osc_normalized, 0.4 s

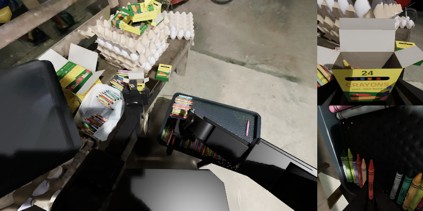R 437 -65 -51, 7 36 -93, -33 -87 -36, 8. L 634 124 56, 97 4 -24, 4 -100 0, 70. Base. Camera 219 24 596, 50 0 -86, 1 -100 1

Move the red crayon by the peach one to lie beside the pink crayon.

[0.172, -0.550, 0.187, -0.141, 0.062, -0.013, 0.94, 0.000, 0.000, 0.000, 0.000, 0.000, 0.000, -0.29, 0.000, 0.000, 0.000]
